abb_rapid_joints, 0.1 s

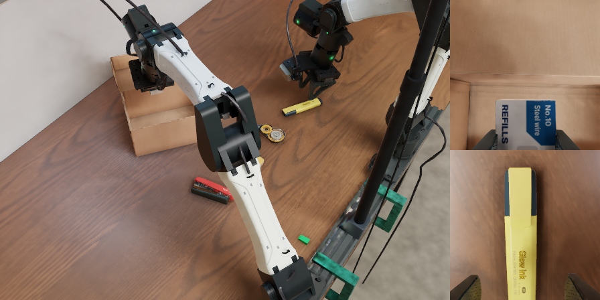R joints -9 89 53 -49 -13 -71, 269 -256 65, 12 22 -97, 88 -48 0, 46. L joints -23 139 136 -58 8 11, 537 24 151, 42 -29 -86, -57 -82 0, 30. Camera -117 601 956, 38 -50 -78, -80 -61 0
T_ROB_R: MoveAbsJ [-8.8,89.4,52.5,-49.0,-13.5,-70.7], vmax, fine, tool0;
T_ROB_R: g_MoveTo 45.7;
T_ROB_L: MoveAbsJ [-23.0,138.6,135.7,-57.6,7.5,11.4], vmax, fine, tool0;
T_ROB_L: g_MoveTo 29.6;

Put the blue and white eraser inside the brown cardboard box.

T_ROB_R: MoveAbsJ [-9.3,89.4,52.7,-49.4,-14.2,-71.3], vmax, fine, tool0;
T_ROB_R: g_MoveTo 45.6;
T_ROB_L: MoveAbsJ [-23.3,139.5,136.3,-57.9,8.2,12.0], vmax, fine, tool0;
T_ROB_L: g_MoveTo 0.0;
